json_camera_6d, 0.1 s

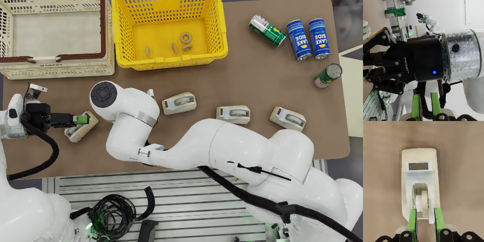R -189 -8 1356, 1 17 99, 26 95 -17, 24. L -292 -3 1224, 100 -6 1, 0 -17 -99, 13. Camera 1420, -1 -17 -99
{"right": {"position": [-0.189, -0.008, 1.356], "rotation": [0.966, -0.258, 0.030, 0.259, 0.952, -0.166], "gripper": 0.024}, "left": {"position": [-0.292, -0.003, 1.224], "rotation": [-0.060, -0.984, 0.166, -0.003, -0.166, -0.986], "gripper": 0.013}}

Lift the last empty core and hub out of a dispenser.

{"right": {"position": [-0.190, -0.006, 1.369], "rotation": [0.966, -0.258, 0.033, 0.259, 0.952, -0.162], "gripper": 0.023}, "left": {"position": [-0.292, -0.003, 1.224], "rotation": [-0.060, -0.984, 0.167, -0.004, -0.167, -0.986], "gripper": 0.014}}
